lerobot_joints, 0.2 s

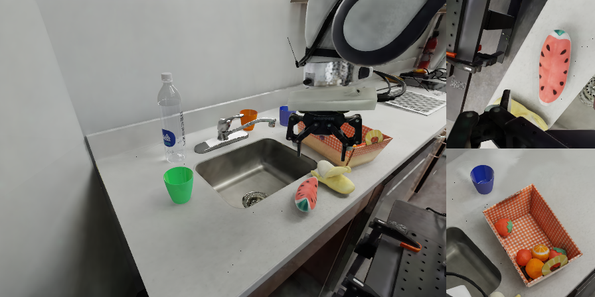R joints 1 -13 -3 -152 -4 131 71, 373 -21 151, -14 -3 -99, 93 34 -14, 88. Camera 241 447 431, 59 -63 -51, -72 -69 0
{"j1.pos": 0.6, "j2.pos": -12.9, "j3.pos": -2.7, "j4.pos": -151.9, "j5.pos": -3.8, "j6.pos": 130.6, "j7.pos": 70.8, "grip.pos": 100}

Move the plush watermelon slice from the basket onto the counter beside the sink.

{"done": true}
